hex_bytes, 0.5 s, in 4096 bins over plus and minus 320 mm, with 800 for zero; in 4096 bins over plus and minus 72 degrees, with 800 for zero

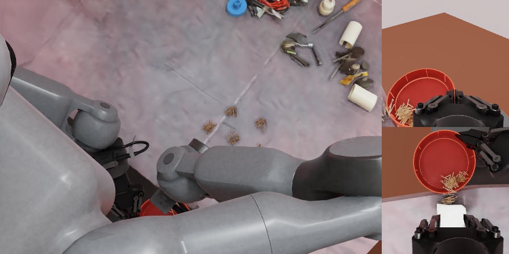R -3 1234 111, 3 100 4, -78 0 63, 46. L -118 1265 -3, 28 58 -77, -95 4 -31, 4. Camera 1250, 0 98 19, 100 0 0

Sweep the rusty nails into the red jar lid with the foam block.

6BA8A17867F77FF6C3FA9800800800800800800FFF
